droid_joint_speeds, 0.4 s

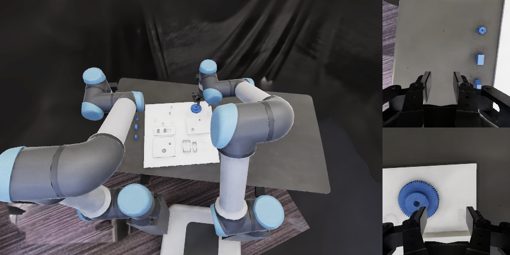R joints -167 -62 100 -128 -90 6, 568 11 64, 1 0 -100, 11 -99 0, 48. L joints -171 -91 123 -122 -90 -1, 399 447 143, 0 0 -100, 17 -99 0, 28. Camera -151 37 1080, 48 3 -87, 8 -100 1

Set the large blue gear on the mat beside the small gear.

[0.07, 0.04, -0.07, 0.03, -0.02, 0.02, 0.43, 0.00, 0.00, 0.00, 0.00, 0.00, 0.00, 0.67]
